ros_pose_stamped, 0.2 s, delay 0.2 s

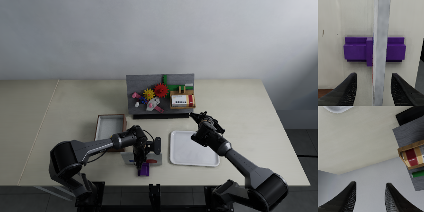R 306 -239 230, 69 -21 -70, 44 88 17, 37. L 155 63 125, 1 0 -100, -100 -1 -1, 44. Camera -168 -41 1030, 56 3 -83, 4 -100 -1
right_pose: {position: {x: 0.3065, y: -0.2388, z: 0.2300}, orientation: {x: 0.241, y: 0.888, z: -0.011, w: 0.390}}
right_gripper: {position: 0.0373}
left_pose: {position: {x: 0.1554, y: 0.0630, z: 0.1252}, orientation: {x: -0.712, y: 0.702, z: -0.005, w: 0.004}}
left_gripper: {position: 0.0439}

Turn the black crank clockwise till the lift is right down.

right_pose: {position: {x: 0.3067, y: -0.2387, z: 0.2301}, orientation: {x: 0.241, y: 0.888, z: -0.011, w: 0.390}}
right_gripper: {position: 0.0379}
left_pose: {position: {x: 0.1655, y: 0.0644, z: 0.1946}, orientation: {x: -0.707, y: 0.699, z: -0.107, w: 0.001}}
left_gripper: {position: 0.0444}
